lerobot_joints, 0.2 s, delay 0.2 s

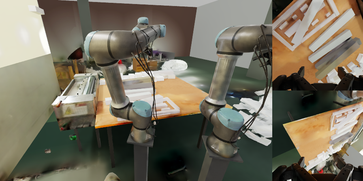R joints 16 -89 79 -44 -50 -98, 393 -494 432, 50 61 -61, -35 79 51, 88. L joints 79 -108 98 -103 -84 3, 470 305 426, 39 3 -92, 20 97 11, 88. Camera -648 123 597, 90 21 -39, 22 -98 -1
{"right_j1.pos": 16.1, "right_j2.pos": -88.6, "right_j3.pos": 78.8, "right_j4.pos": -44.1, "right_j5.pos": -49.7, "right_j6.pos": -98.3, "right_grip.pos": 100, "left_j1.pos": 78.9, "left_j2.pos": -108.1, "left_j3.pos": 98.4, "left_j4.pos": -102.6, "left_j5.pos": -84.2, "left_j6.pos": 3.0, "left_grip.pos": 100}

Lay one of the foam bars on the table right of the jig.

{"right_j1.pos": 16.1, "right_j2.pos": -88.6, "right_j3.pos": 78.8, "right_j4.pos": -44.1, "right_j5.pos": -49.7, "right_j6.pos": -98.3, "right_grip.pos": 100, "left_j1.pos": 87.0, "left_j2.pos": -81.6, "left_j3.pos": 80.7, "left_j4.pos": -100.8, "left_j5.pos": -86.9, "left_j6.pos": 30.3, "left_grip.pos": 100}
